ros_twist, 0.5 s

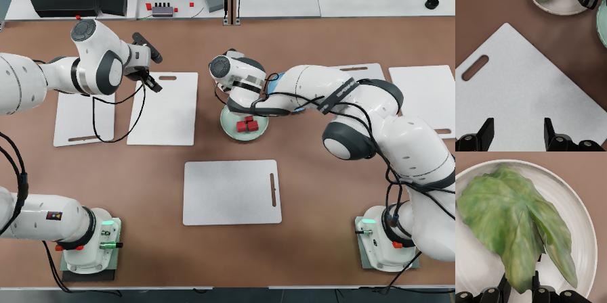R 608 -22 33, 44 -22 -87, 36 -84 40, 25. L 495 298 196, 21 -22 -95, -75 -66 -1, 55. Camera -92 26 1038, 36 1 -93, -1 -100 -1

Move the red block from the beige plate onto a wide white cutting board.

right_twist: {linear: {x: -0.003, y: -0.020, z: 0.090}, angular: {x: 0.00, y: 0.00, z: -0.01}}
right_gripper: {position: 0.000}
left_twist: {linear: {x: 0.041, y: -0.105, z: -0.031}, angular: {x: -0.03, y: -0.03, z: 0.06}}
left_gripper: {position: 0.056}
